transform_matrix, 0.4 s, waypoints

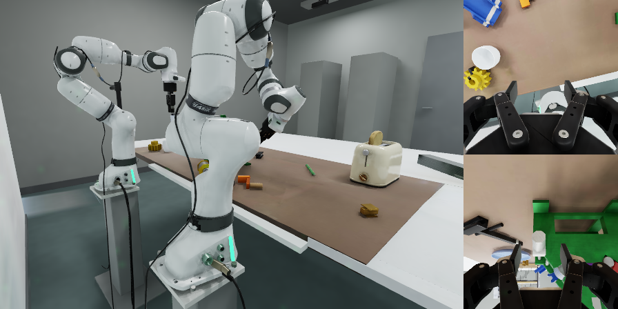R 499 -78 127, -3 69 -72, -100 -3 1, 54. L 280 410 272, -1 0 -100, -26 -97 0, 67. Camera -346 -914 327, 62 75 -22, 77 -64 0
right matrix: 0.019 -0.999 -0.026 0.499 -0.721 -0.032 0.693 -0.078 -0.693 0.006 -0.721 0.127; gripper: 0.054
left matrix: 0.965 -0.260 -0.007 0.280 -0.260 -0.965 0.002 0.410 -0.007 0.000 -1.000 0.272; gripper: 0.067

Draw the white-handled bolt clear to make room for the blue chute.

right matrix: 0.019 -1.000 -0.023 0.501 -0.707 -0.030 0.707 -0.072 -0.707 0.003 -0.707 0.130
left matrix: 0.965 -0.260 -0.007 0.280 -0.260 -0.965 0.002 0.410 -0.007 -0.001 -1.000 0.272; gripper: 0.068
